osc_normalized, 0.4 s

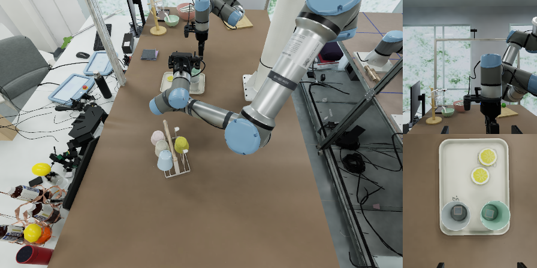R 423 -24 240, 0 0 -100, -3 -100 0, 88. L 487 243 433, -1 -100 0, -100 1 0, 83. Camera 387 1109 1013, 2 -57 -82, -100 -4 1

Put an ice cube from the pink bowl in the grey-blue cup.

done
